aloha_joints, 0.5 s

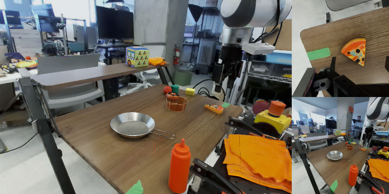R joints -12 16 -15 -138 6 153 -19, 434 -231 94, -3 -1 -100, 22 98 -1, 81. Camera 262 423 293, 61 -70 -38, -74 -67 6
[-0.201, 0.278, -0.269, -2.404, 0.099, 2.665, -0.331, 0.92]

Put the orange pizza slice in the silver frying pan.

[-0.250, 0.344, -0.227, -2.363, 0.173, 2.709, -0.400, 0.92]
